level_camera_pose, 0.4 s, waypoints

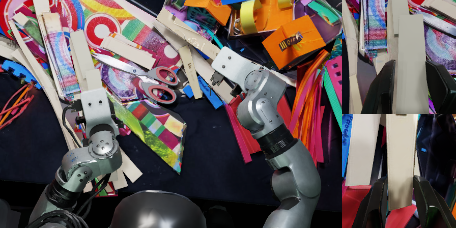R 156 890 261, -10 90 43, 57 -30 76, 25. L -159 897 202, -21 63 75, 97 8 21, 32. Camera 965, 0 98 19, 100 0 0
R539723315490590543557470576025 L460724300479563575597508521032

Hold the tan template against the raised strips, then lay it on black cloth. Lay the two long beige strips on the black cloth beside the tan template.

R546727288489594531551478583019 L473719296514563577597506478025
